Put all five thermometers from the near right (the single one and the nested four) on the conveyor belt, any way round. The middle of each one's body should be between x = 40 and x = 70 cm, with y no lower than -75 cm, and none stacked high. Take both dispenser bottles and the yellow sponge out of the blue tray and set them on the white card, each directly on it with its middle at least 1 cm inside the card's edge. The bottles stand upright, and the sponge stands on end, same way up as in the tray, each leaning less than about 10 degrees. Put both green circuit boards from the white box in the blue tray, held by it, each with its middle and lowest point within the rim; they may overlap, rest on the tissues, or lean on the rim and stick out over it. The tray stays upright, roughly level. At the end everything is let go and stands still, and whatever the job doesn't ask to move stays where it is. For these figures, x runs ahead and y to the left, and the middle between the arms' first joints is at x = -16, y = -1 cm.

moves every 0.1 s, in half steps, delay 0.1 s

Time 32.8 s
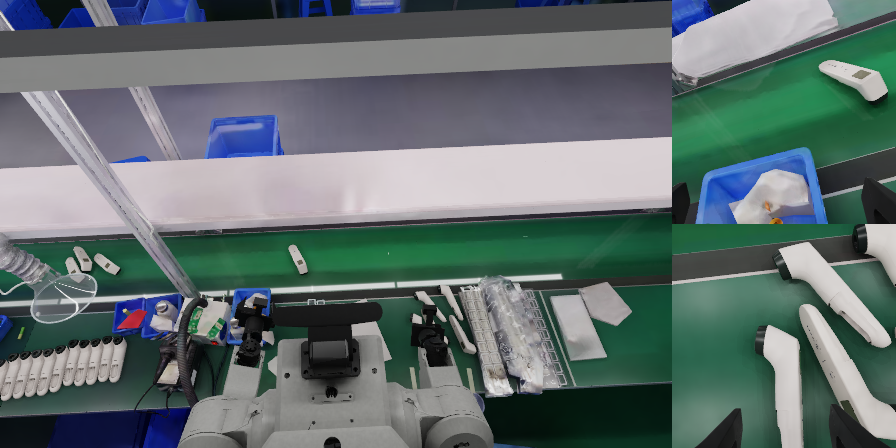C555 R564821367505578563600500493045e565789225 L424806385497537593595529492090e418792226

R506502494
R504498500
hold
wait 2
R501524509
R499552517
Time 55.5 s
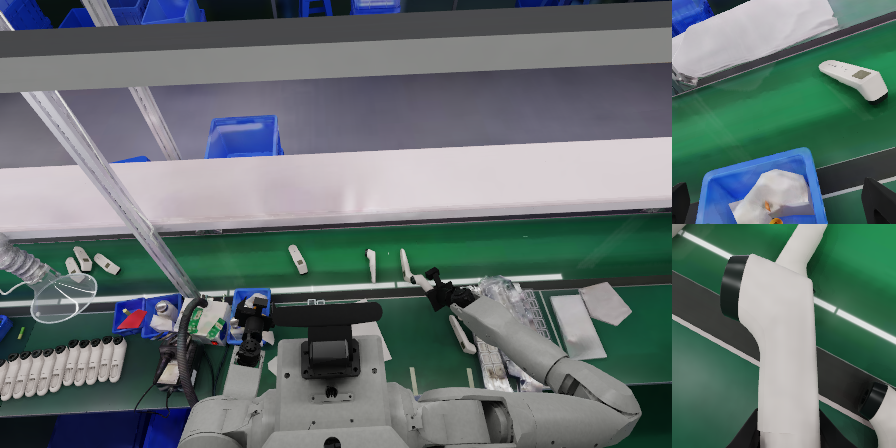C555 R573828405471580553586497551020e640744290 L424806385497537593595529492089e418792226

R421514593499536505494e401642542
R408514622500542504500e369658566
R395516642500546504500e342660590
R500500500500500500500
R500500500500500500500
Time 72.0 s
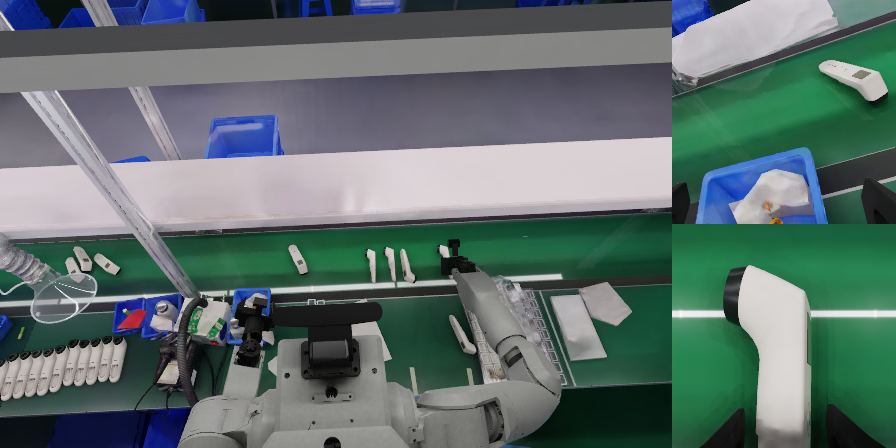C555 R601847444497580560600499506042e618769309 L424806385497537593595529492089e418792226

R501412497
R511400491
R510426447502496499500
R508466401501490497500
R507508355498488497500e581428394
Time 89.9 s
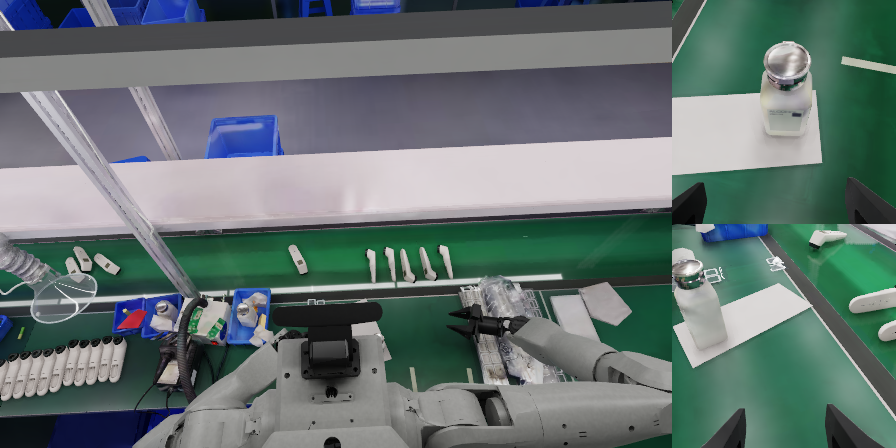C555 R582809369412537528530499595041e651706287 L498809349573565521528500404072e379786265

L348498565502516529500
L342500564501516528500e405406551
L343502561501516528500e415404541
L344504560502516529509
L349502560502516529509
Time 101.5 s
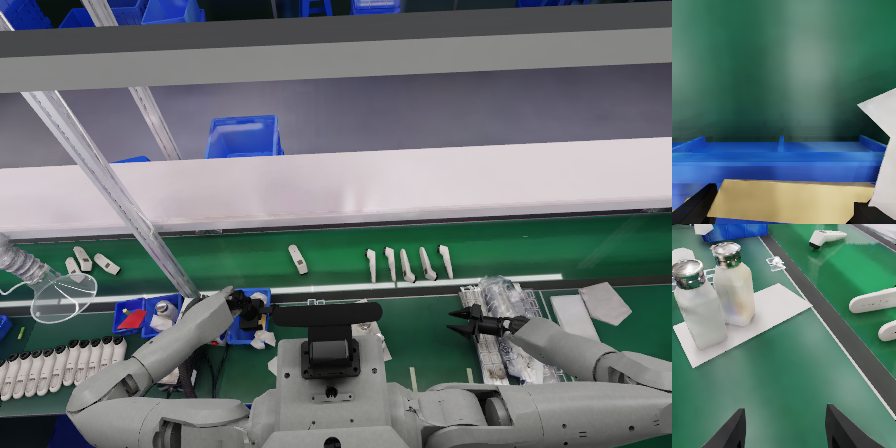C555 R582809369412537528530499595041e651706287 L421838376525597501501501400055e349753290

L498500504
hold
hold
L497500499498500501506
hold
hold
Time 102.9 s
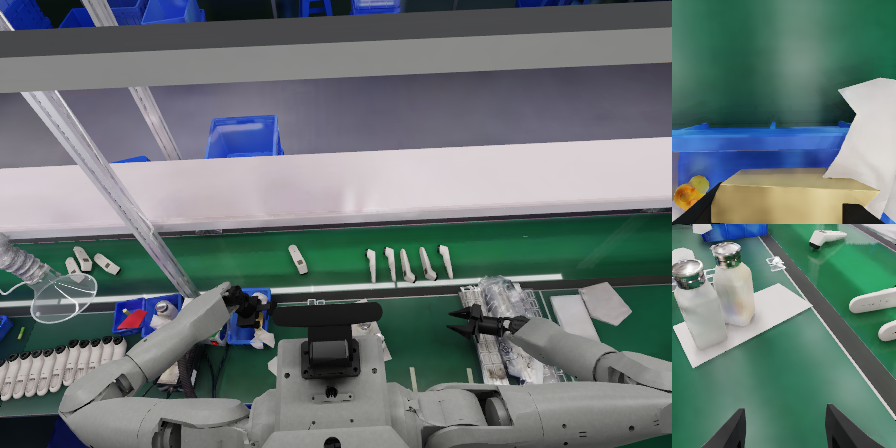C555 R582809369412537528530499595041e651706287 L420827375525597499500498400050e347749291

L522400517503508501500
L584450519502518499500
L628492522502524499500
L661514521502528496500e583592585
L671514519499530494500e594590593
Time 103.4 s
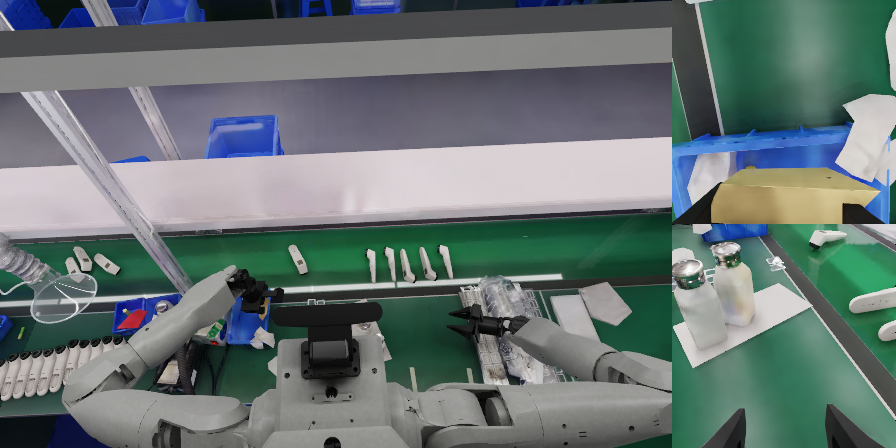C555 R582809369412537528530499595041e651706287 L431813380523597498490501401050e349749299

L669516528501528497500e603582596
L674516532501528497500e612572603
L684518533503524498500e623568605
L694524529501522497500e634564603
L700528528501520497500e644560602
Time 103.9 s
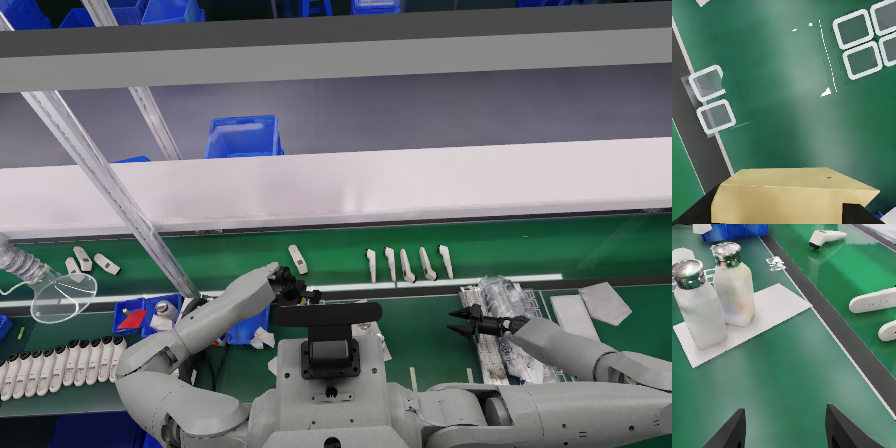C555 R582809369412537528530499595041e651706287 L461818384523597493473500404050e368764316

L704530530502520499500e655554600
L706532531502520499500e662546596
L708532530502520499500e670538593
L690538527502518499500e657532577
L671544522502516499500e646528563
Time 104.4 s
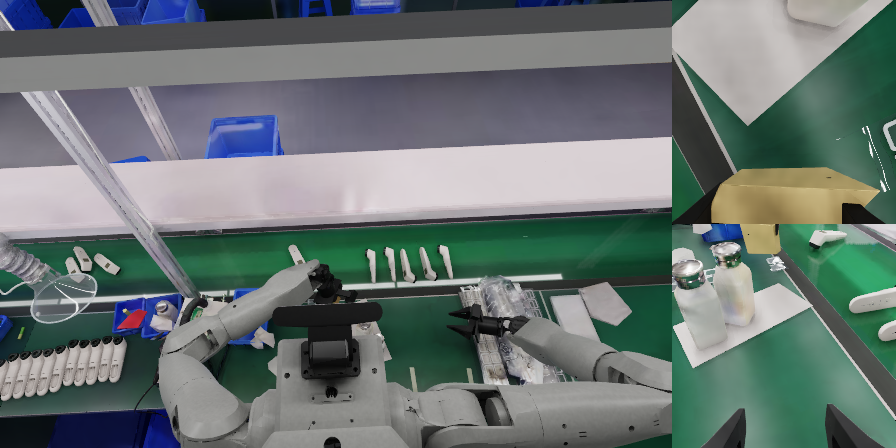C555 R582809369412537528530499595041e651706287 L491824388523597491464500407050e390772330

L626556514502510499500e613526536
L582564508501506497500e578524513
L536552501
L501538497
L491522501499500503523
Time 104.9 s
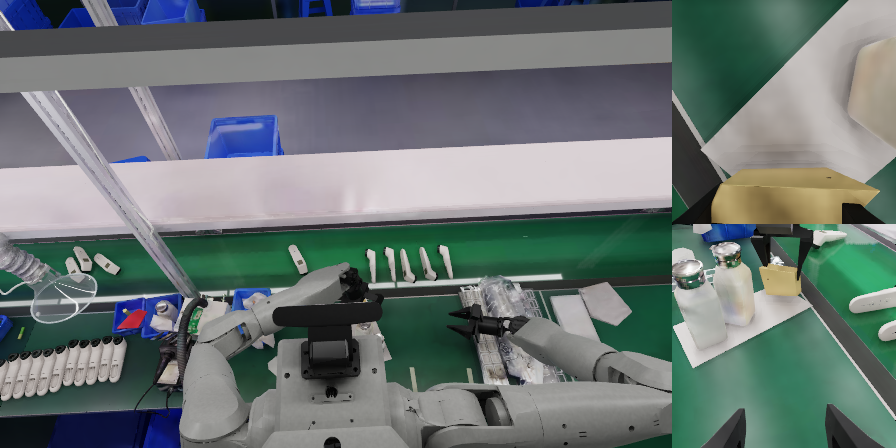C555 R582809369412537528530499595041e651706287 L510836391523597491459501409050e409777336

L497508499500500500523
L502500499500500500514
hold
hold
hold
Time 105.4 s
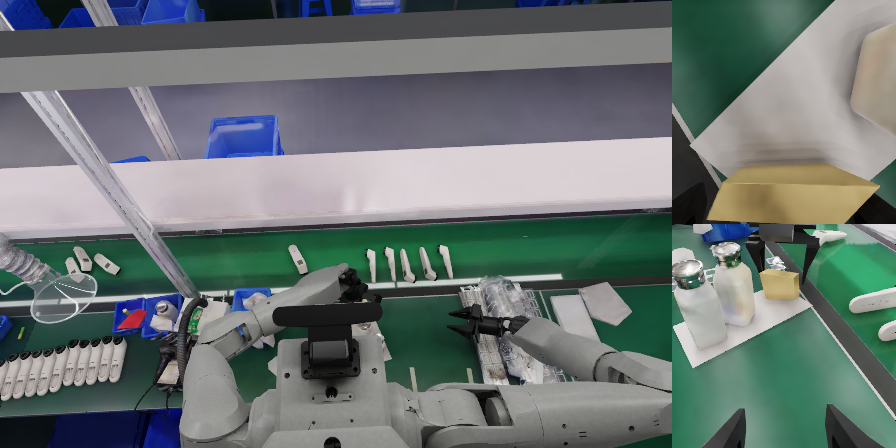C555 R582809369412537528530499595041e651706287 L509838391522597490459500409072e408777336

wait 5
L494472501
L487446506
L478414511
L470390523
L455384523
L445394517
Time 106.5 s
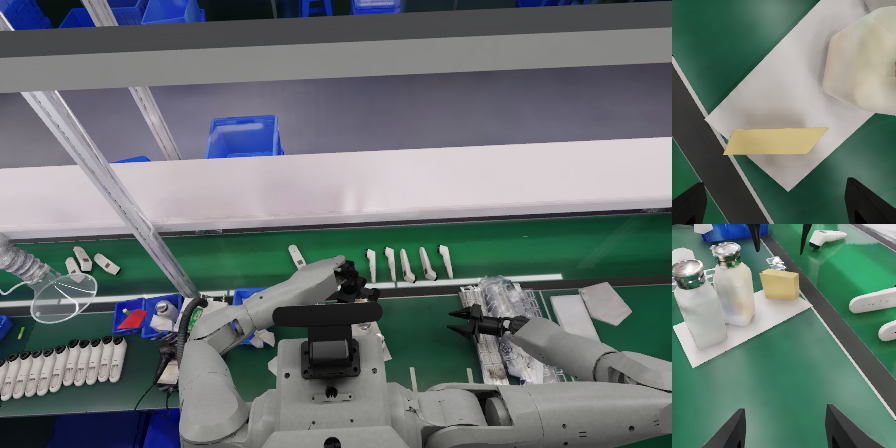C555 R582809369412537528530499595041e651706287 L506821391522597489458499409072e402772338

L405442495505502509500
L373480479509504515500e389444483
L351504467507504519500e376440466
L341504466507504519500e375438452
L337496471508502516500e376438440
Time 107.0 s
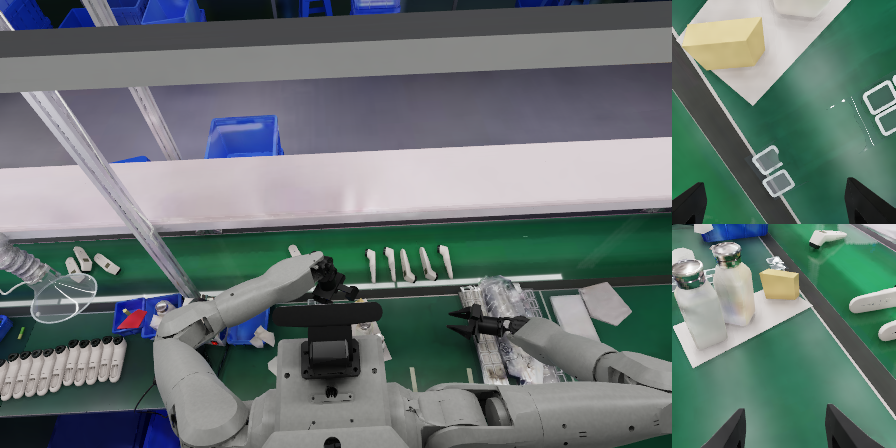C555 R582809369412537528530499595041e651706287 L484811387514599492455499410072e383761337

L334492470509504515500e377434430
L326496465510504517518e378430420
L320502458510504520518e381428409
L315506454511506522510e385424399
L309504455511506522500e390420389
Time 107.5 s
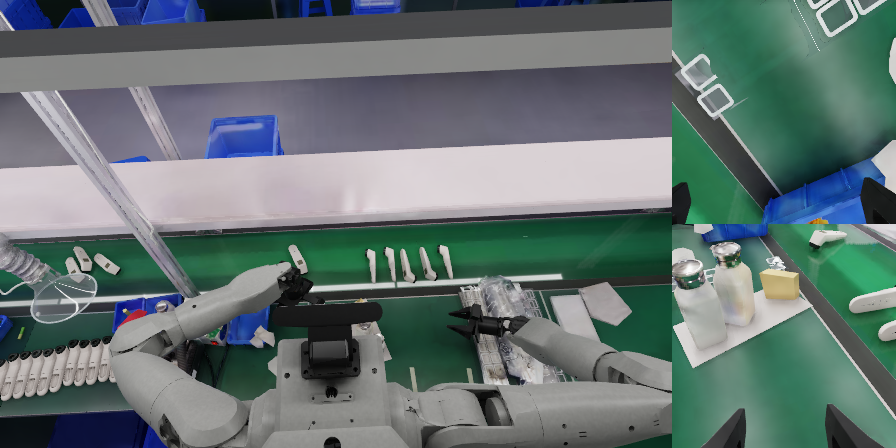C555 R582809369412537528530499595041e651706287 L454810381504600498453500412089e361749323

L304504451512506523500e396418380
L297506448510506524500e400414371
L292508444510506524500e408410364
L289512439508506525500e417406361
L295510440509506523500e427404362
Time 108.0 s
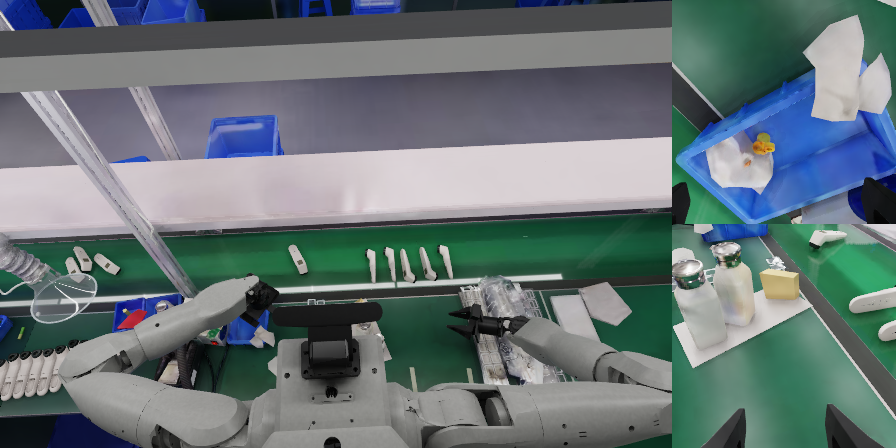C555 R582809369412537528530499595041e651706287 L423810375492599506449501414089e345736305

L301508443509504523500e437404367
L333506450507504519500e454418390
L366506458505502516500e467432415
L418504470502500511500e482458448
L467500485
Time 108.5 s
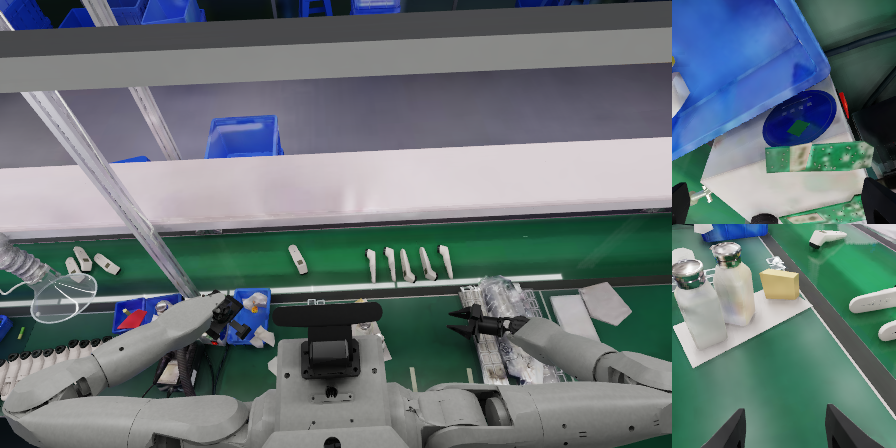C555 R582809369412537528530499595041e651706287 L392812367479597512446499416089e335723286

L505502497
L508500502
L504500502
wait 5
L483516503505498504500
L468532505508496509500
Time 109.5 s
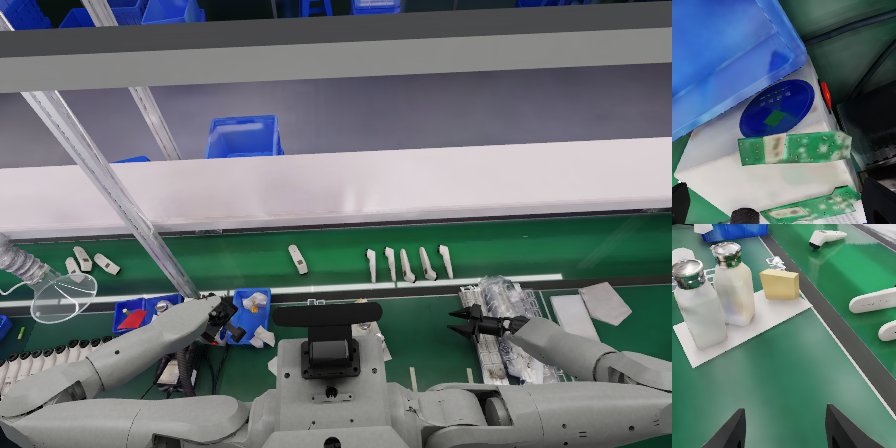C555 R582809369412537528530499595041e651706287 L390812365478597512446498416089e335721283

L463540504508494509500
L468544498504496507500
L479536496
L487528498
L493520497
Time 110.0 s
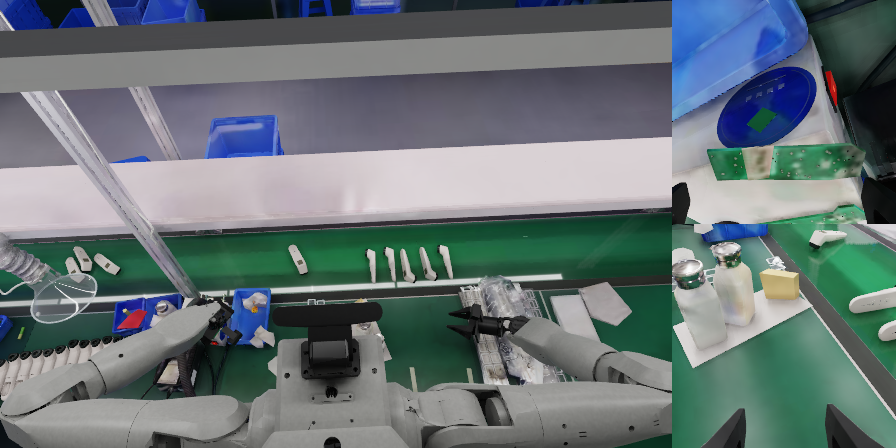C555 R582809369412537528530499595041e651706287 L384821367473595518448501415089e335722283

L496516498
L499510498
L497506499
L497502499
L495502499
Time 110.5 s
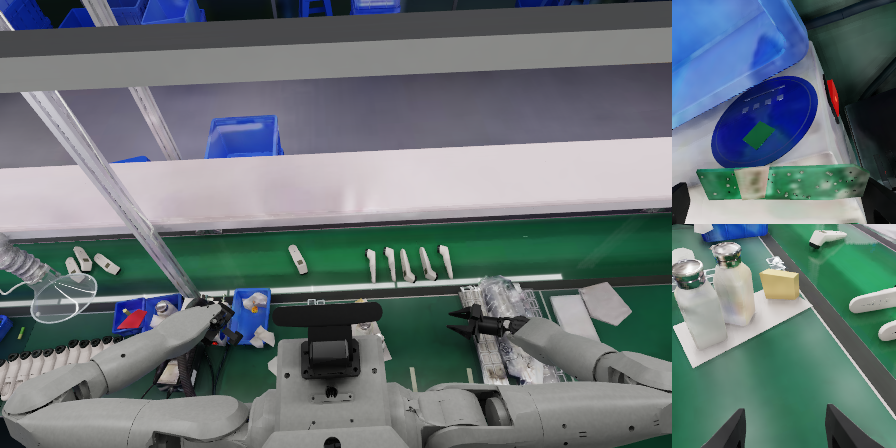C555 R582809369412537528530499595041e651706287 L384823367473595517448501415089e335724283

L495502499
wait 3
L497502499501498502483
L497502499500498500483
L497502499500500500491
L497502499500500500494
L497502499500500500494
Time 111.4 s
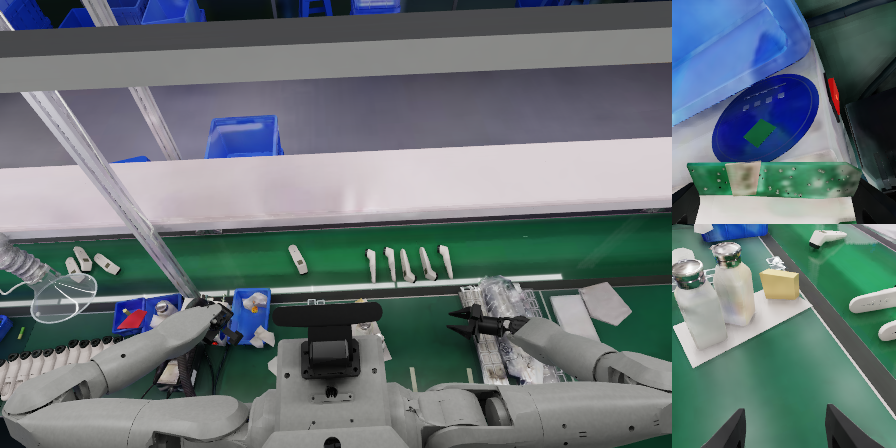C555 R582809369412537528530499595041e651706287 L383823367473595518448501414079e335723283

L499504498498500501494
L504482500498500501504
L509460499
L522450501
L535446507
L524464509
L513484506
L505494501
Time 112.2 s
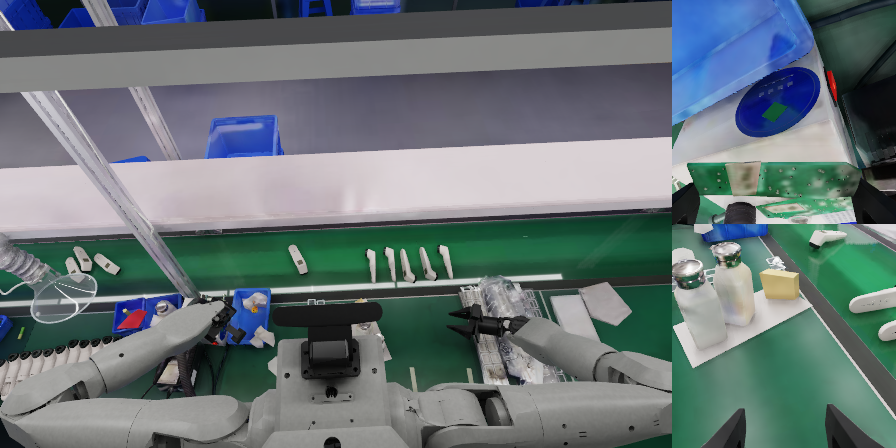C555 R582809369412537528530499595041e651706287 L388815367472594518448501414079e335722284

L504496502
L503496501
L503496501
L503496501
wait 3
L511500507499488494500
L521500515498476489500
L538500531498464485500
L546498540497456483500
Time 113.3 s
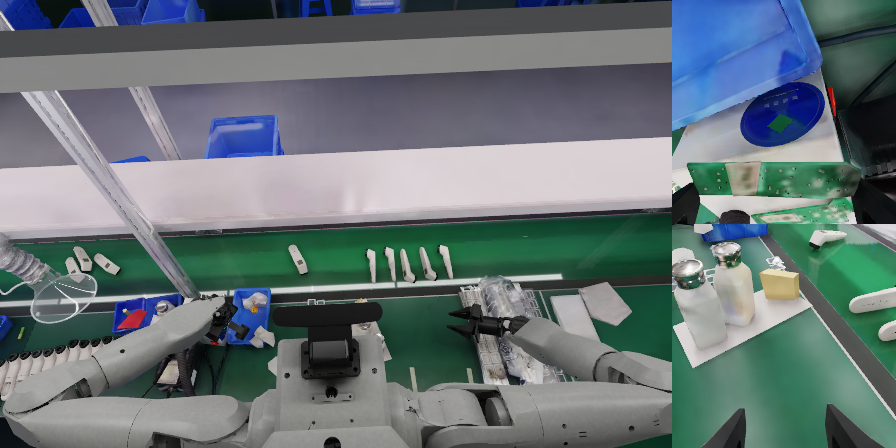C555 R582809369412537528530499595041e651706287 L390815366475596513456501410079e335723285

L553504540496450482500
L552512539496450482500
L541532529496464486500
L529548520496476490500
L514570508498488497500
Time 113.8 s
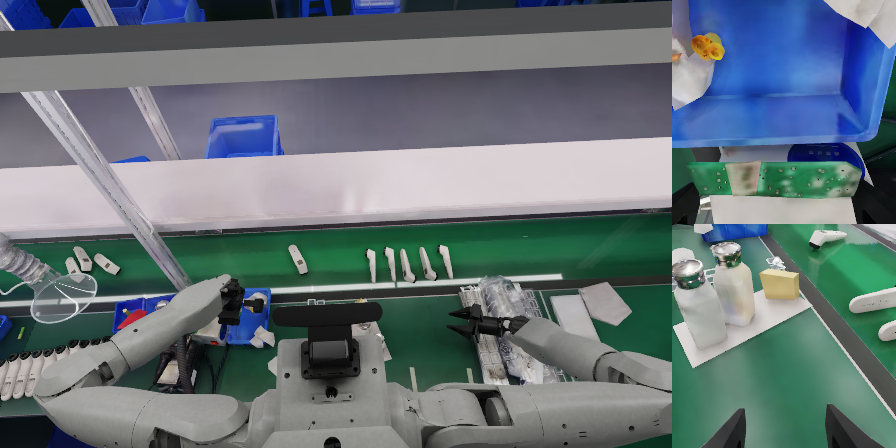C555 R582809369412537528530499595041e651706287 L401816377487599502498502400079e341734296

L509586495e522552498
L505586492e522552494
L505588490
L504572491
L501556495
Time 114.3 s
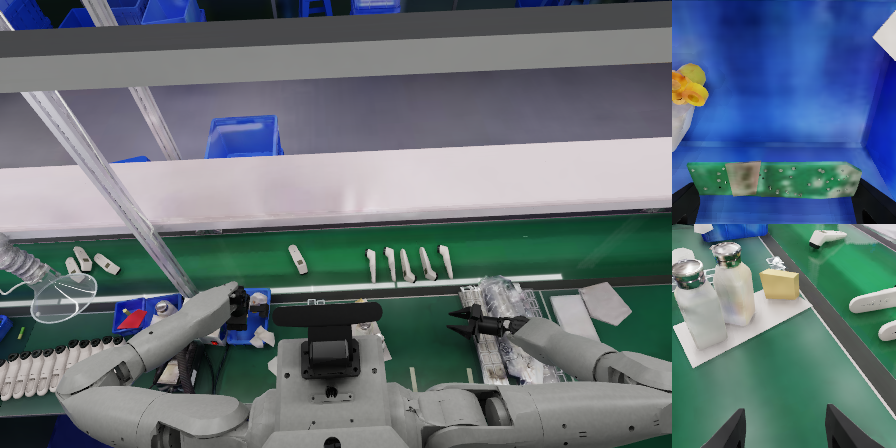C555 R582809369412537528530499595041e651706287 L402835377488599500502500400079e346744297

L501546497
L502546499
L503528498500500500514
L502514496500502500511
L501506497500502500508
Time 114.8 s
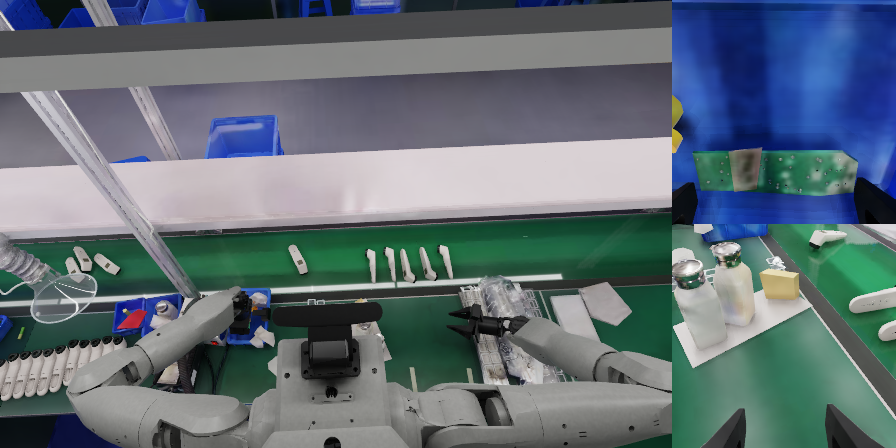C555 R582809369412537528530499595041e651706287 L402843377488599500502500400085e348748298

hold
hold
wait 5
L500476500
L500452500
L498418501
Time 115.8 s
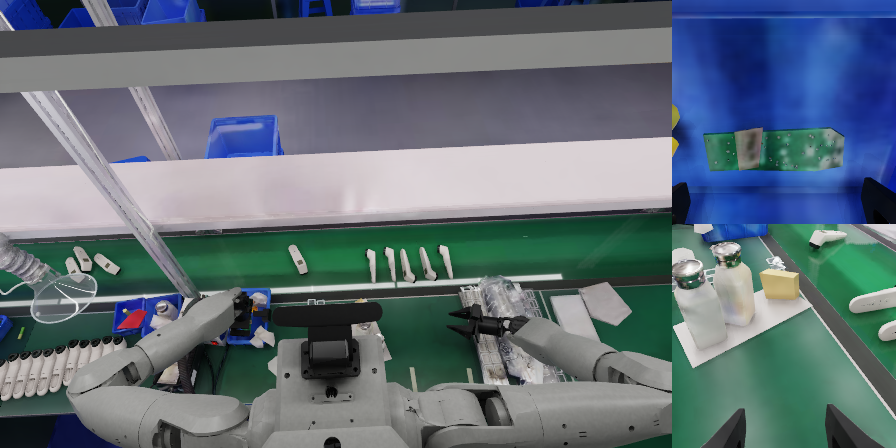C555 R582809369412537528530499595041e651706287 L403843376488599500500500400089e347747298

L491396508
L488382512
L488382512
L467406497502504515460e481462488
L449428486499510529460e484466489
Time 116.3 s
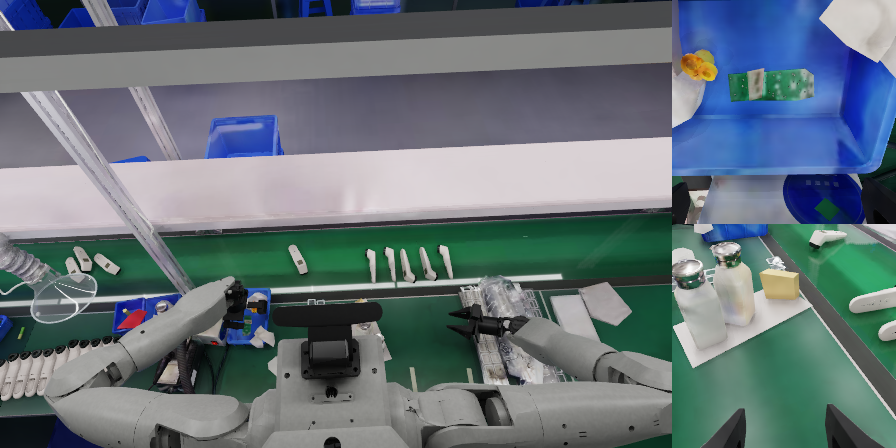C555 R582809369412537528530499595041e651706287 L402819376486599500499500400082e342737296

L429464473497516542460
L423490458493520546465
L419490472498520546482
L422490473497518544495
L440488483499514533500
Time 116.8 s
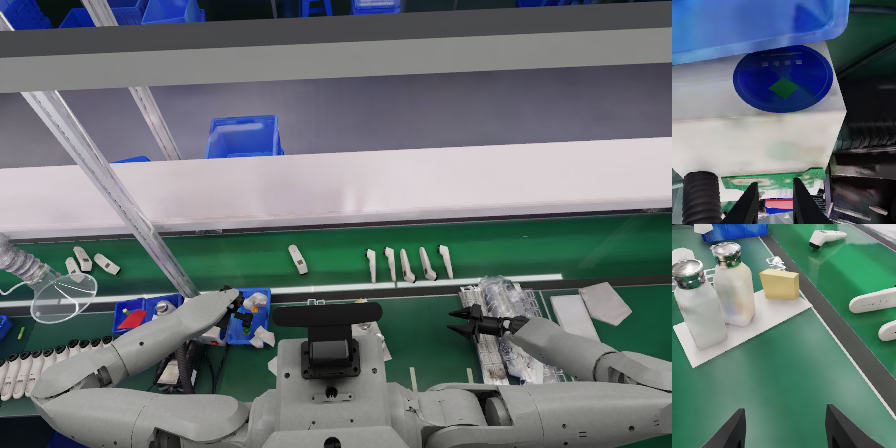C555 R582809369412537528530499595041e651706287 L384813368451587502485493401018e340732294

L458490486500510523500
L479494492500504512500
L492494498
L498496501
L498494501
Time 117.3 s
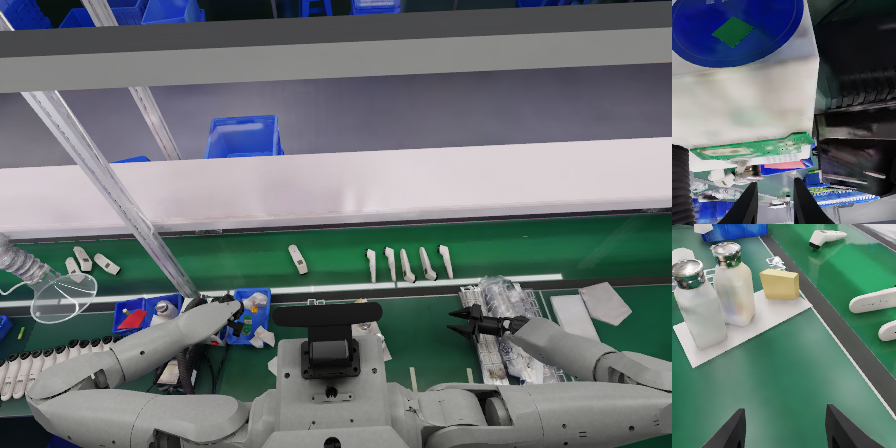C555 R582809369412537528530499595041e651706287 L377812366438579505479490403019e339731292

L498494501
L498496501
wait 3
L478512499501500506500
L455526499502500511500
L447534497501500513500
L448538492500500512500
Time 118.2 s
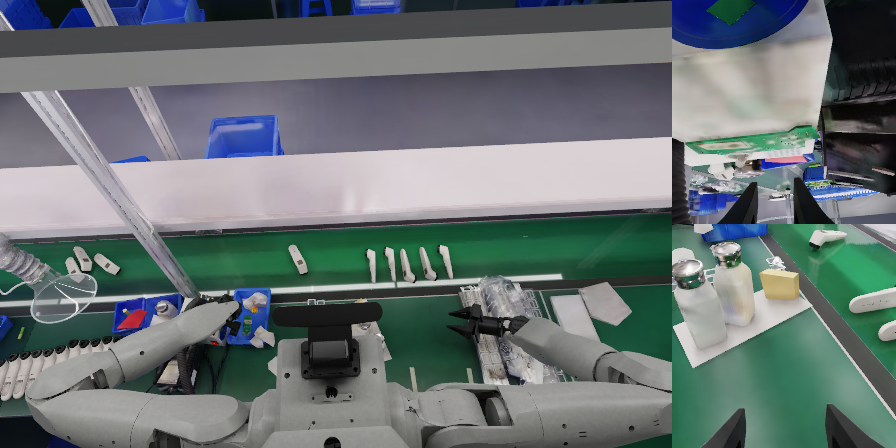C555 R582809369412537528530499595041e651706287 L372813367435576506480491402019e339730292

L467536492
L478532495
L486524497
L493520497
L501514497
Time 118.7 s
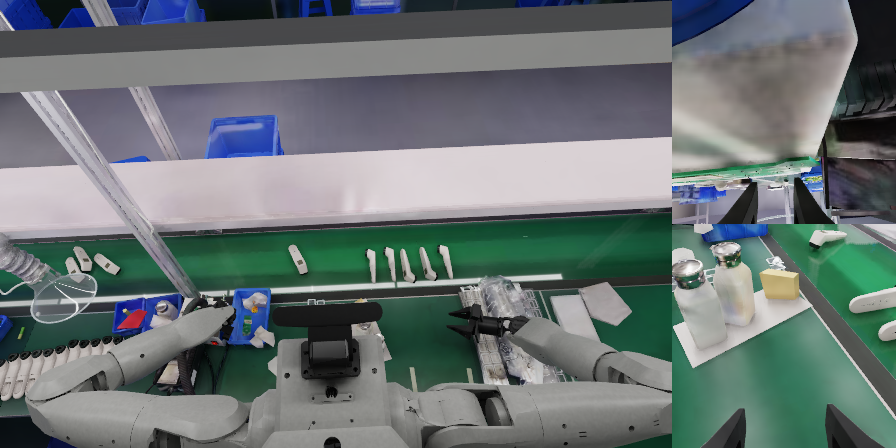C555 R582809369412537528530499595041e651706287 L365819366432573507480490402019e339731290

L503510498
L504508500
L503506498
L502506499
L502506499
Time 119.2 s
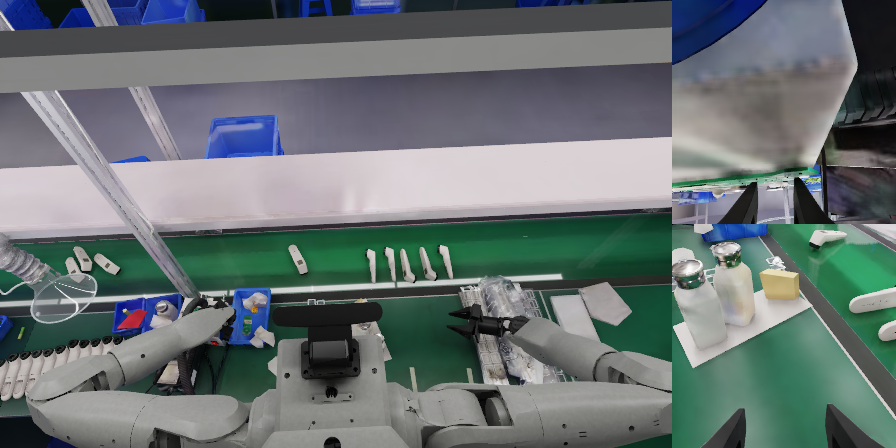C555 R582809369412537528530499595041e651706287 L365820366432573506480490402019e339732290

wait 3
L500494500
L500488500
L495490499
L491494501
L488502500
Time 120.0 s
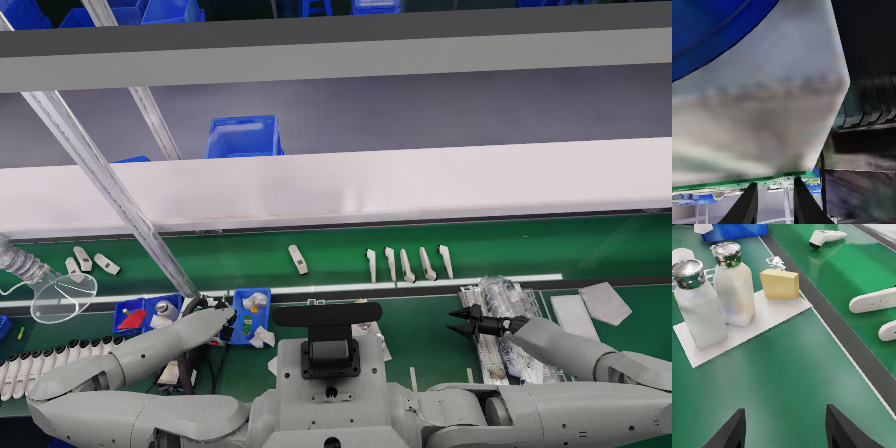C555 R582809369412537528530499595041e651706287 L366821365432573506480490402019e339732290

L491506501
L496504500
L497502499
hold
L496502498
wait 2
L508502498
L518502496
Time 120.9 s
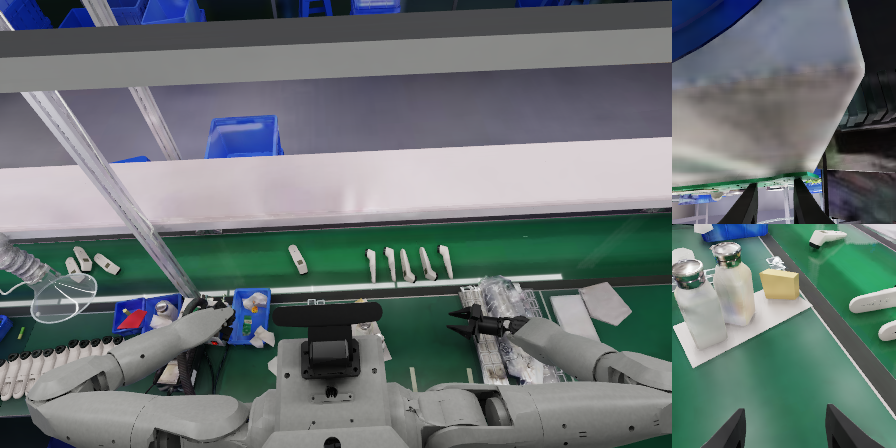C555 R582809369412537528530499595041e651706287 L365821366432573507480491402019e339732290

L526502493499504498500
L534504491500508496500
L538506486498512497500
L542508484498514497500
L546508486497520495500
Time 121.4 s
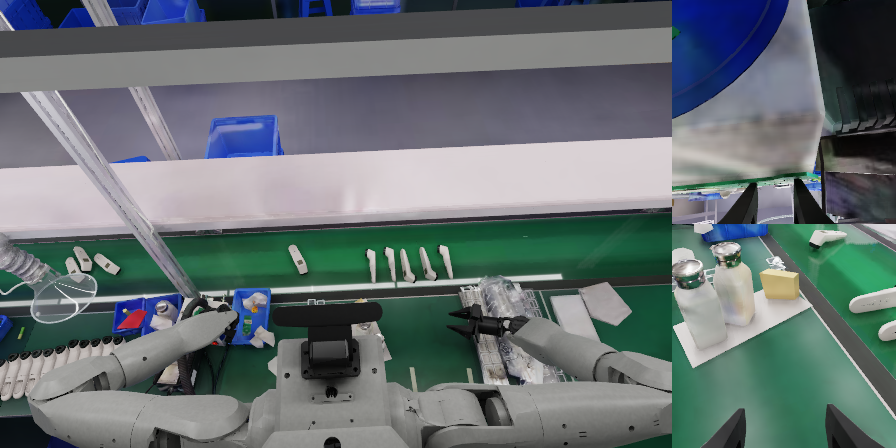C555 R582809369412537528530499595041e651706287 L368821365432573511476491403019e339732290

L549508489496524493500
L549508496496528493500
L544508503496530493500
L537506515497530495500
L529504520497530495500
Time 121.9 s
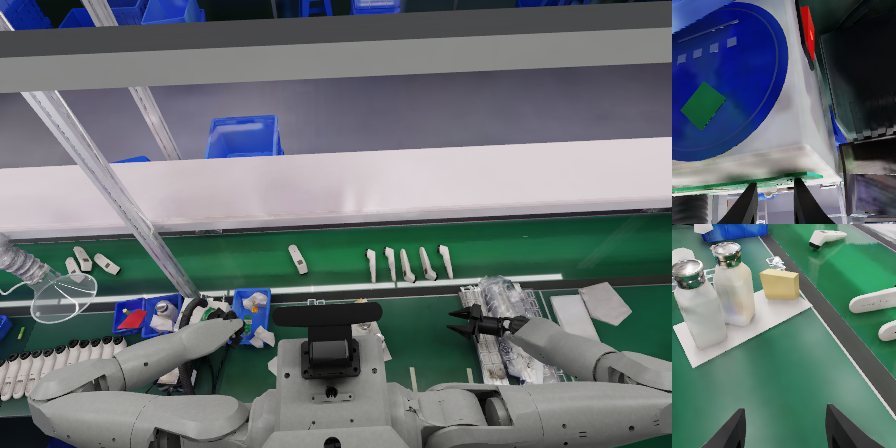C555 R582809369412537528530499595041e651706287 L377821367437574524455491411019e339732289

L521502515497520495500
L516500514499516494500
L512500516498518497500
L509500518498518497500
L507500515499514498500
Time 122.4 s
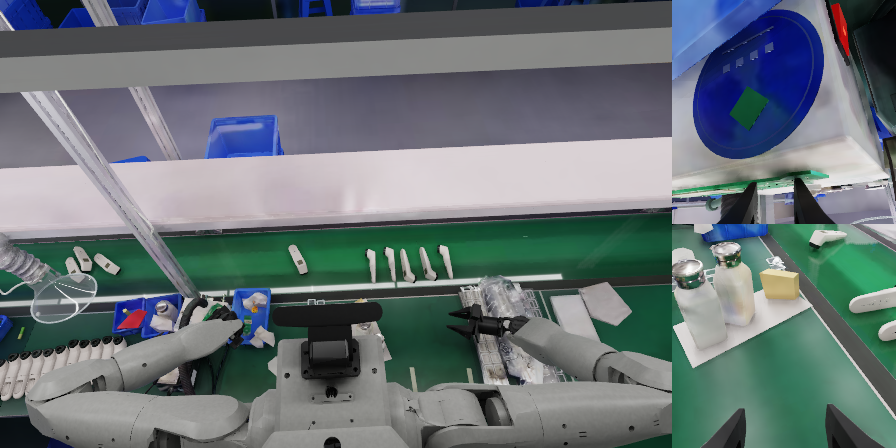C555 R582809369412537528530499595041e651706287 L380821371444576533440490420019e338731289

L507500515501512497500
L504502514499512498500
L503502517499512498500
L502502511499508498500
L502502503
